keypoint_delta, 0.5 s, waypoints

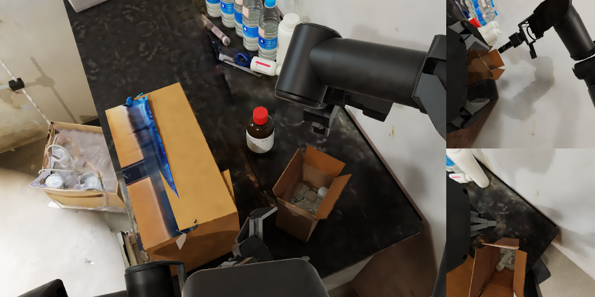R 166 795 495, 12 99 1, -46 6 -88, 0. L 84 777 261, 81 10 58, 51 35 -78, 102. Camera 997, -6 87 50, 100 7 0

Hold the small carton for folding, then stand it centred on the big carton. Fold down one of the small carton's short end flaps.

R528501481517497489518497489 L528585501498448549439498528
